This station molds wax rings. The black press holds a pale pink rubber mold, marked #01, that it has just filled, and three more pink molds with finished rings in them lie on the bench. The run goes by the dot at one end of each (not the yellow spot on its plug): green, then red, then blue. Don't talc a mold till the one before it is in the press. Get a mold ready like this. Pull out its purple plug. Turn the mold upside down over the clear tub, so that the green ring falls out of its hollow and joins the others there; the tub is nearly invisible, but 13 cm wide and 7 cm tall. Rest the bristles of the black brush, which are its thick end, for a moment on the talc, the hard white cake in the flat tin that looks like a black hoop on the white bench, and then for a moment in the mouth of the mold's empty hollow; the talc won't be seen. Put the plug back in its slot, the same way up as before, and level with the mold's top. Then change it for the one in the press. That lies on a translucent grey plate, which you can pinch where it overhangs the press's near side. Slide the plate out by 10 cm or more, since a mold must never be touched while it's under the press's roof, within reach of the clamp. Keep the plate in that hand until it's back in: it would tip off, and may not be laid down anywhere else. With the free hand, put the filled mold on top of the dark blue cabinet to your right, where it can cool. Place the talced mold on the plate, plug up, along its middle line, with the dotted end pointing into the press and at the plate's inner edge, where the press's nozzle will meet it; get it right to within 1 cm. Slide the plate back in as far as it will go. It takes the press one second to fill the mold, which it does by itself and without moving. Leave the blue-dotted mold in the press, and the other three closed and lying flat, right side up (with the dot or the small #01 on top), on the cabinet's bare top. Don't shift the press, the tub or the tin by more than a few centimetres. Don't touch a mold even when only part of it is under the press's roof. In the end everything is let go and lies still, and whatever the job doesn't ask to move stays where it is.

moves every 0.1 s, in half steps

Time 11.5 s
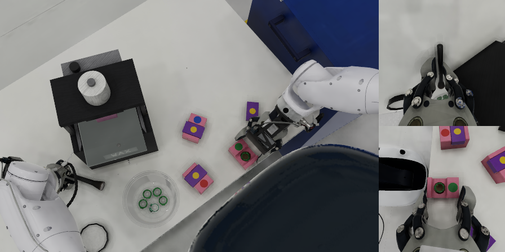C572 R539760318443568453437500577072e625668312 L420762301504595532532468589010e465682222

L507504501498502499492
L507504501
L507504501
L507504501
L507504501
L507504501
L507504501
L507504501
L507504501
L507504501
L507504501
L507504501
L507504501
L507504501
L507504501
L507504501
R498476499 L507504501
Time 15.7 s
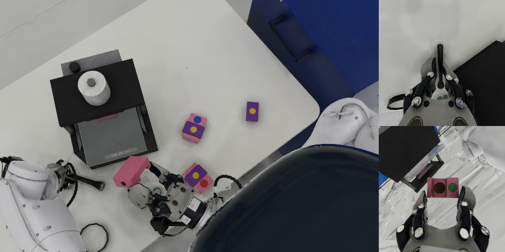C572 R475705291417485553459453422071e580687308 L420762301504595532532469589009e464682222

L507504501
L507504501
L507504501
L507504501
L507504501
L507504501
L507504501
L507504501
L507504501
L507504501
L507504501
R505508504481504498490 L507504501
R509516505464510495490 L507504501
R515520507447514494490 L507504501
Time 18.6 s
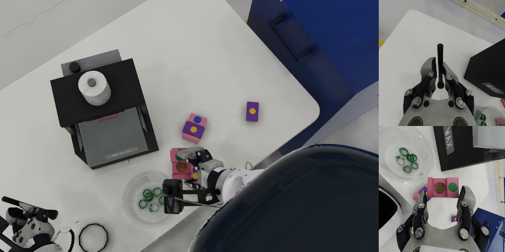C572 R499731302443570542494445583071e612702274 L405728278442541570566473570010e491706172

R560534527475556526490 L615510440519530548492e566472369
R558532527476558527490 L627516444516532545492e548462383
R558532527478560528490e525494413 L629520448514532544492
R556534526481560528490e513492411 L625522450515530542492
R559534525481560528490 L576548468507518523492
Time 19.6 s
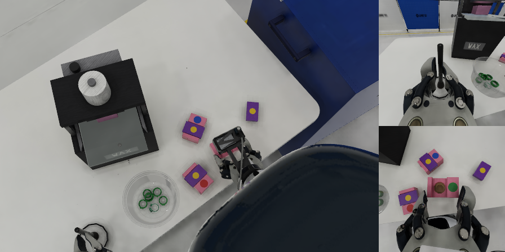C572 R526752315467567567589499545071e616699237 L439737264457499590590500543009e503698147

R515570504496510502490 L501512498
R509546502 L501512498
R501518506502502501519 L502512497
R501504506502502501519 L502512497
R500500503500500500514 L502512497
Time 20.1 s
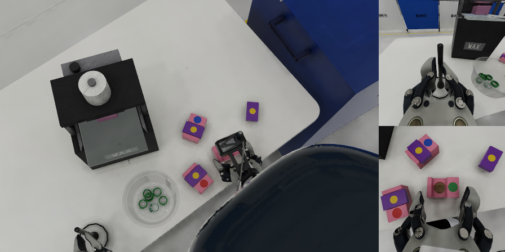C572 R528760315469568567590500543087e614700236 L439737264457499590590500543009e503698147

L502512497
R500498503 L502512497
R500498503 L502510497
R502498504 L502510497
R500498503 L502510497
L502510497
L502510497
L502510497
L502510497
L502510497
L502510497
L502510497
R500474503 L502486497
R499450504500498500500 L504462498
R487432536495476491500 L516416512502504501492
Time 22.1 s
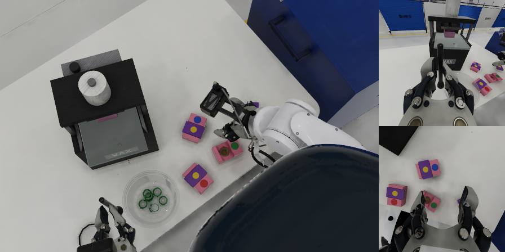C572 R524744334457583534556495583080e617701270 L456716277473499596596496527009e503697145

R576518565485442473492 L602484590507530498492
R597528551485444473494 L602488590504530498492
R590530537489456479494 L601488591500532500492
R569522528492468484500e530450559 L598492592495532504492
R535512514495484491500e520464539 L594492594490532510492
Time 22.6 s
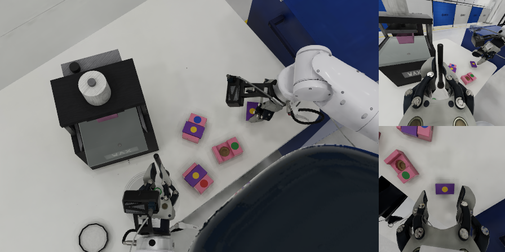C572 R543750344464593504511500599071e625690291 L483715300501501600600495499009e500703159

R515504507499496494500 L596494595486532512492
L582522584487536510492
L569552571488538509492
Re508488509 L530564539491526505492
Re510484513 L511552516496516502492
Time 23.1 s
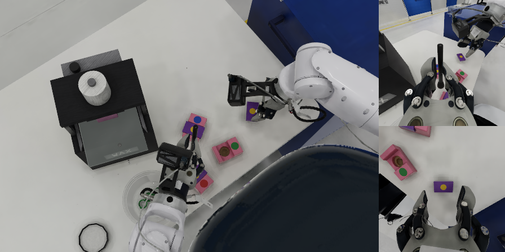C572 R545750345467594504510500600070e626687294 L503726318531514594595500468009e492706180

L499530504499508502492
L496506502
L498494503
L499494502
L499494502
L499494502
L499494502
L497494500
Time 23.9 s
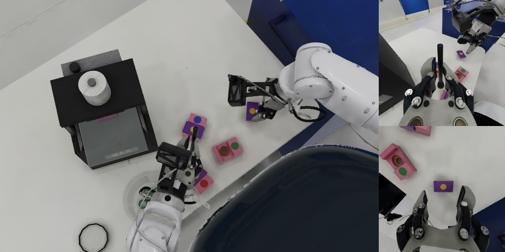C572 R545750345467594503510500600070e627686294 L502729318533515593594500466009e490706181

L498496499
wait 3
R500514500 L521484506
R500528500 L543470510
R500538497 L585480518504500498492
R498540496 L610500525
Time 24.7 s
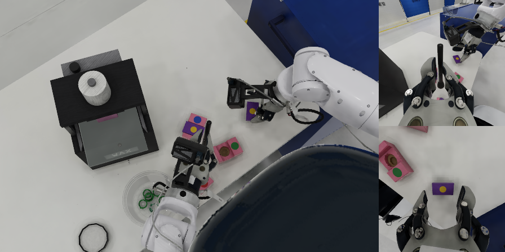C572 R545755346467594504510499600070e626687294 L513725321532513594594502467009e494706183

R498538496 L596536517
R500536497497502500500 L560554511
R500520497497502500470 L525554504
R501506498500500500470 L509536502
R500500500500500500481 L500526503
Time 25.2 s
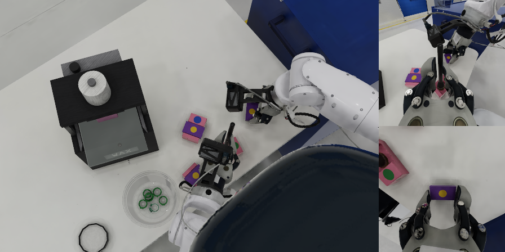C572 R544761345466594503511500599056e624689293 L524735323533513593594501466009e499706187

R501502498500500500485 L499526502
R501502498500500500485 L499522502
R500502500500500500485 L499522502
L502516501
L501514498
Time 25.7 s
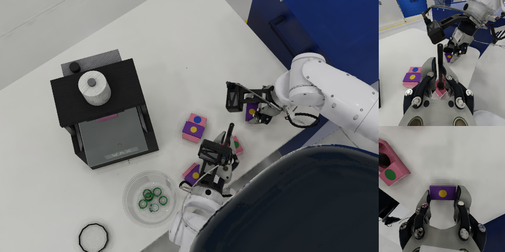C572 R544761345466594503511500599056e624689293 L524738324533511594594501466009e499706189

L500514497
L500514497
L500514497
L501514496
L499514494
L499514494
L499514494
L499514494
L499514494
L500512497
L500512497
L500512497
L500512497
L500512497
L500512497
L498492496
L499472494
L500428497
L499384504
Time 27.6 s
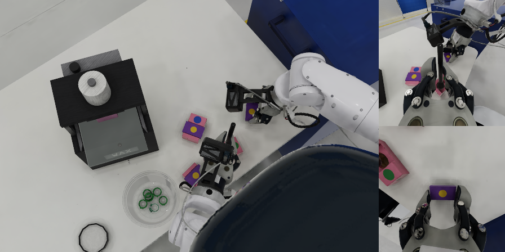C572 R544761345466594503511500599056e624689293 L524731322533516593594501466009e500706185

L484362498501496496492
L469362488495494494492
R500480497 L429400467484490485492
R500460497500498500490 L397438450473486479492
R479436478502484501490 L376472441466482479492
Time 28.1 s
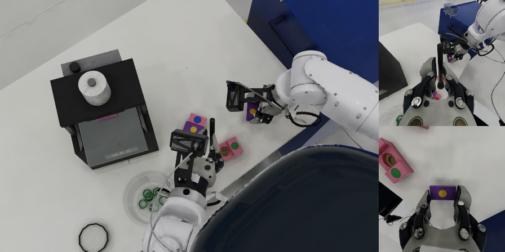C572 R544756344467594502508501600056e625688294 L509711314529530591595483475009e502706180

R463424456502472501490 L375480443467482477492
R441446429500458503490 L372488443464480477492
R432474414502450501490 L371488445463480479492
R425490404500448503490e470496532 L367484452465474480492
R424490405500446503490e462492539 L365486458462470480492
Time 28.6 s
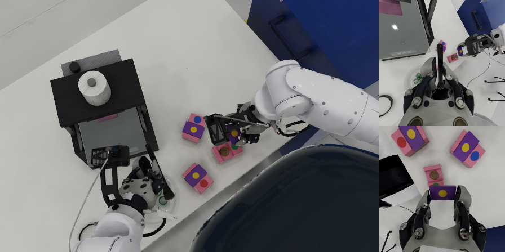C572 R529748324468594489469501595056e621687298 L478712298523558578591458504009e493705183

R457520441500466500490 L366488464459466481492e407488541
R477548474500486503490 L363488471459460484492e363472523
R496550492 L363492477456458488492
R501534493e497492510 L367496482455456490492
R500514497e502484520 L364502485452454496492
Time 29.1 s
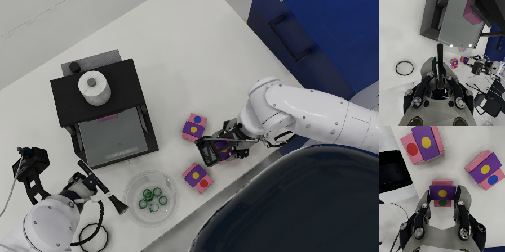C572 R524757318468594485458500591056e617688300 L446713290509584554570456556009e459693188

R503504502 L367504488452454496492e355366524
L378522491455456496492
L381542493458458498492
R499496502 L423568498470470497492
R499496502e502484517 L449582501480480497492
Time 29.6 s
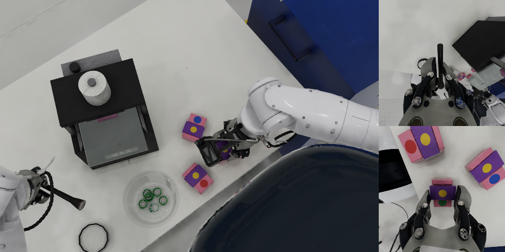C572 R525757319469594485458500591056e617687301 L420723287500597525544478587009e440672197

Re502482520 L480594502490490497492e513506528
L492592504496494499492e516514518
L499592502
L506596505
L508594506
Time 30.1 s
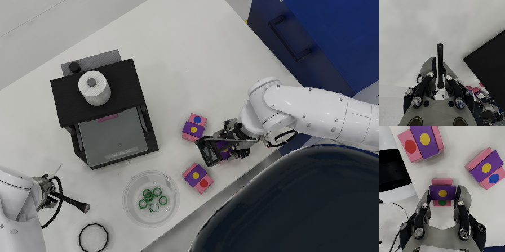C572 R525757319469594486458500591055e618685303 L416747287499598519540483590009e445677203

L506590505
Re499490512 L506564505
Re500488513 L508542503
L504516508503500500524
L504502508503500500524
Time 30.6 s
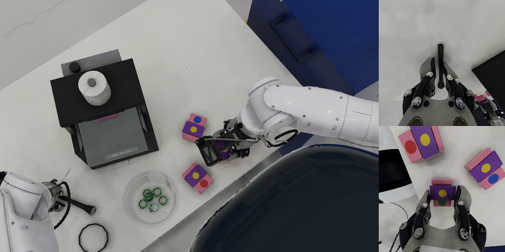C572 R525757319468594485458500591055e618683305 L416762286500598519539483590021e450680207

L505500506501502498518
L503496510
L502496507
L504496508
L504496508
L502496507
L502496507
L504496508
L502496507
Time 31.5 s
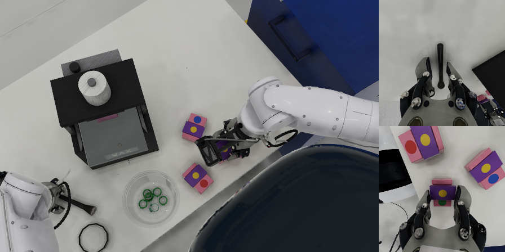C572 R525757319468594485458500591055e618683305 L417763287501598519540482590032e450680207

L501496506
L500498503
hold
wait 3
R503504500500498497490 L503474500
R504508498 L504450498503500500500
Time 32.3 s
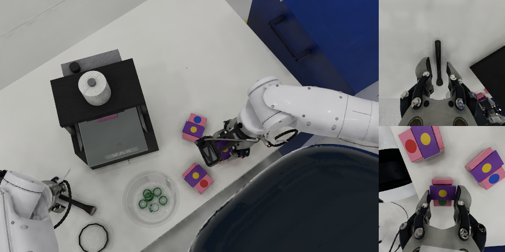C572 R525757319469594485458500591055e618683305 L418759287501598520540481590032e450681204

R503512500 L521416486522500492500
R501516498 L543398470538502484500
R502518497 L558404454552502479500
R501516496e498496506 L575414449561502474500
R500510497e498492509 L577432456562502470500
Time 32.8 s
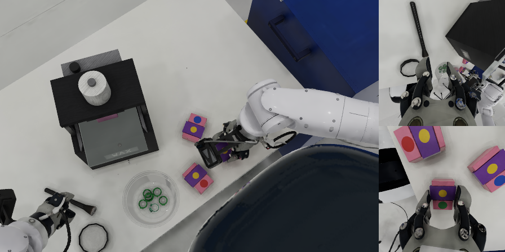C572 R525760318469594485457500590055e617683305 L433735281520579559533438571032e453689175

R503504502 L573440471562502470500
R504504501 L571450500561500471500
R504504501 L570460521562500470500
R504504501 L571466545563502468500
R504504501 L566478559560500468500
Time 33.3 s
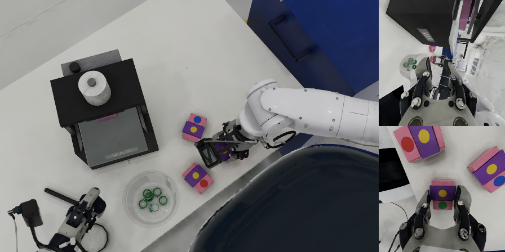C572 R525760318469594485457500590055e617683306 L450722285536531588516405527032e471699164

R504504501 L553484556549500473500
R504504501 L543490546538500477500
R503504500e501492508 L522494524521500489500
R503504500e501492508 L507502508
R504504501
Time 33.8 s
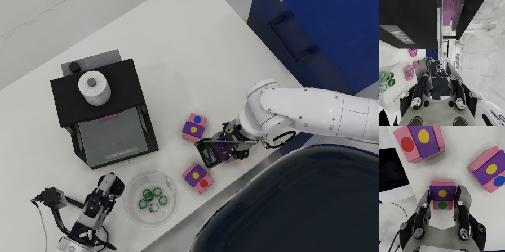C572 R525760318469594485457500590055e617682307 L459719294539499592500400499032e480704173

R503504500
R503504500
R503504500
R503504500
R503504500
R503504500
R503504500
R503504500
R503504500
R503504500
R503502500501500498517 L496500518
R503502500501500498517 L491500534
R500476497500500500513 L491496544500502500500
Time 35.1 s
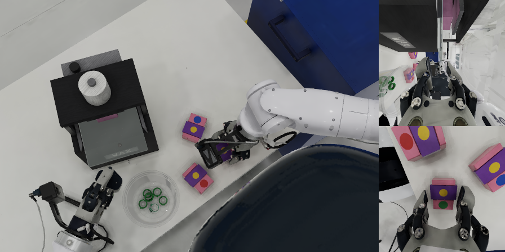C572 R525761318470594485457501590069e617682307 L458719297538499592501400499032e479704176

R494448498 L490498545
R469412484499500507500 L488498544
R449388468499502512500 L491500541497500500500
R425386449495502516505 L496500525497500500469
R416396442496504518505 L501498508500500500469
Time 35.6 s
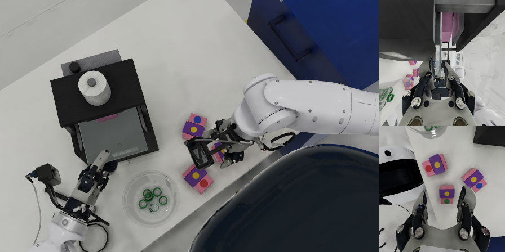C572 R518741312466592484460501592073e617679309 L455718306539500592501400499019e475702185

R407400437495504519506 L502502501500500500482
R403400439494502521500 L502502501500500500493
R393404455493504522505 L509498479500500500493
R386410467493506522500e418502520 L516496457500500500493
R377420488494506523505e412494522 L520496432
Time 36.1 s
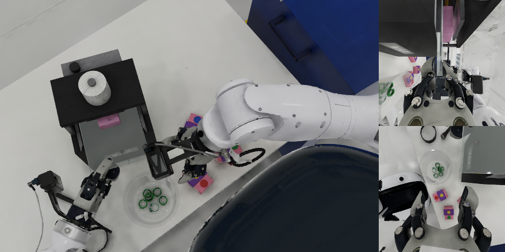C572 R490717300448583481467501594081e599683311 L457718301539500592501400500009e477703180

R372430502496506522500 L523496422
R371442516494506521506 L525498416
R372448524493506522500 L525496416
R402464525495506516500 L523500429
R428472517496504512500 L517502442
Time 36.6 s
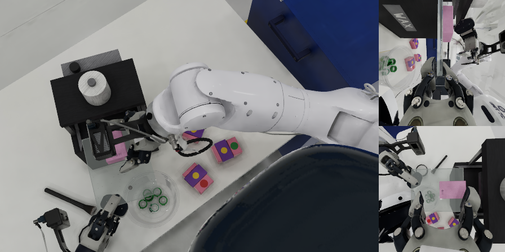C572 R462706304435573480472501596087e578683312 L463719281539500592501400500009e484703163

R461482508498502506500 L509500469
R487488500 L503498490
R497492498
R497492498
R497492498
R497492498
R497494498
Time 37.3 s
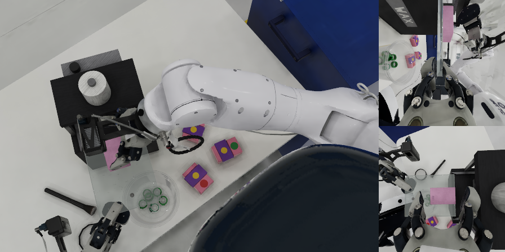C572 R459705305433572480473501596087e575682311 L464719279539500592501400500009e485702160

R498496499
hold
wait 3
R506520499500496503500
R513540500500492503500
R514556501
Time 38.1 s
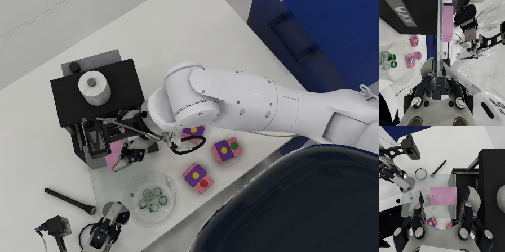C572 R459708305432570479469500595087e577683311 L464719279539500592501400500009e485702159

R507556501
R504534498498500499468
R503516500498500499468
R502504501500500500479
R502504501500500500487
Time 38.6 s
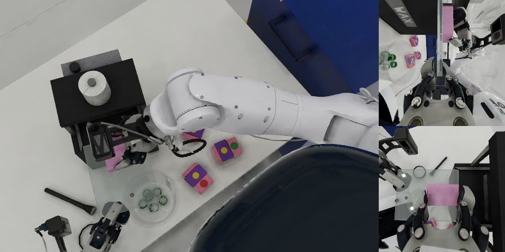C572 R460714305433571478469500595069e579684310 L464719279539500592501400500009e485702159

R502504501500500500487
R502504501500500500487
hold
R503504500
R503504500
R502504501
R502504501
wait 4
R504480501
R506456502
R534428519495514504490
R562416531491526505490
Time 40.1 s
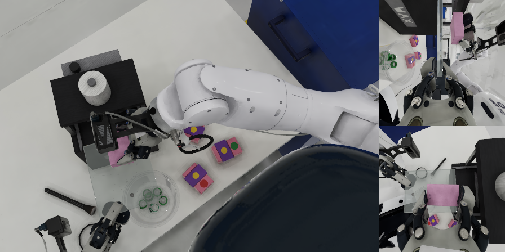C572 R465704307431570481476503597069e584683311 L464719279539500592501400499009e485702159

R594444545488534506490
R610468548484540508490
R619486552484542505490
R619484549485540506490
R619484552488540506490
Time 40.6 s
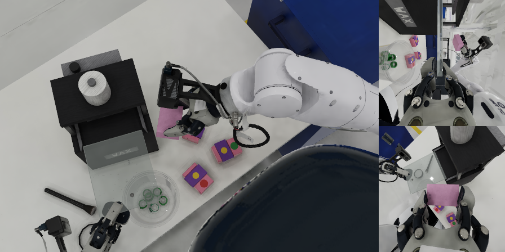C572 R493697320423564498512518598069e614681308 L464719279539500592501400499009e485702159

R621490553488540503490
R618494554489536501490e615458450
R618498557493534499490e604456442
R617504561496532499490
R617510561497528498490
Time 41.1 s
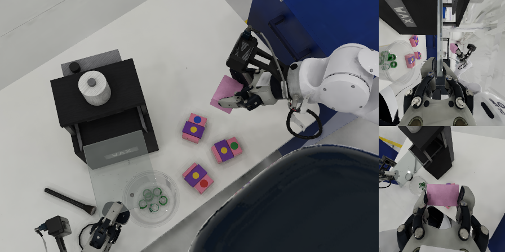C572 R520696333424563516539525588069e640672296 L464719279539500592501400499009e485702159

R616514563498526496490
R615516564501524496490
R614520569505522494490
R611522572506520492490
R610524570506518492490
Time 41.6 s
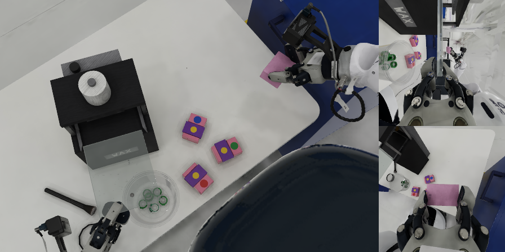C572 R552701351433567533558520579069e648673277 L464719279539500592501400499009e485702159

R610526570507516491490
R610528570507516491490
R610526570507516491490
R610526570507516491490
R608524569507516491490
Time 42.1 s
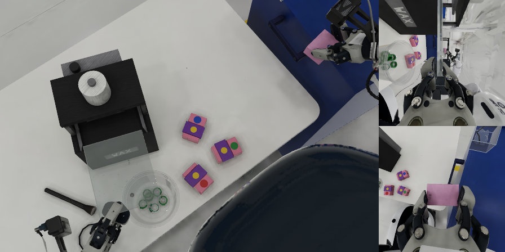C572 R580708369444570545569508572069e650673272 L464719279539500592501400499009e485702159

R608526569507516491490
R608526569507516491490
R579544551505512494490
R548560532504508498490
R519558512
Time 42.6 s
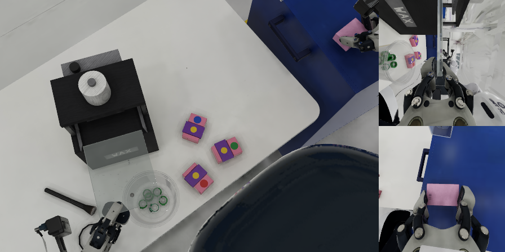C572 R600719382454570554576500565069e650674272 L464719279539500592501400499009e485702159

R504542501
R496516499500500500521
R497504500500500500521
R498502499500500500515
hold
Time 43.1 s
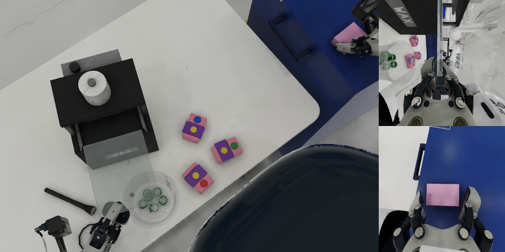C572 R600723382454570554576500565088e649674272 L464719279539500592501400499009e485702159

hold
hold
R497476498
R495454496
R474442465502496507500
R454442432501492511500
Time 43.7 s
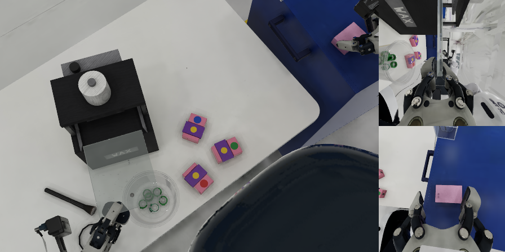C572 R596714377450569553575502566088e649674268 L464719279539500592501400499009e485702159

R441474406502492514500
R435500398503492515500
R426522394499496512500
R419526399497498508500
R410536407495502504500
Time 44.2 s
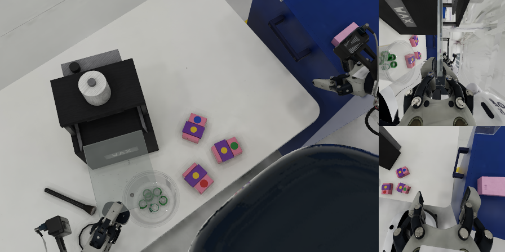C572 R580715355443563552572509569088e647678250 L464719279539500592501400499009e485702159

R408546416494506501500
R399554424491510495500
R399560431489514491500
R391558435489512491500
R391562435489512491500
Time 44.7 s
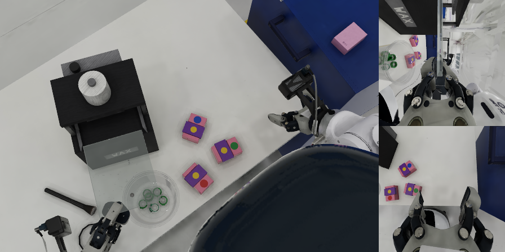C572 R556732336457572554582506557088e638687247 L464719279539500592501400499009e485702159

R390562437490514490500
R391566435487514490500
R391562438487512490500
R396560442489514489500
R416544455492510494500
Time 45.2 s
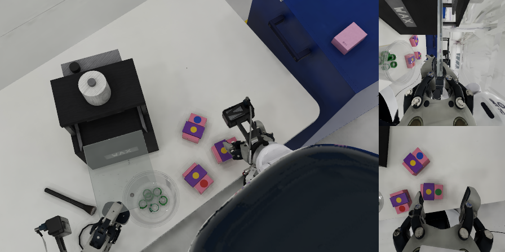C572 R534747323473580553590501544088e620701253 L464719279539500592501400499009e485702159

R437532466492506497500e428524482
R471518485e459512481
R488506493
hold
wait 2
R500520500
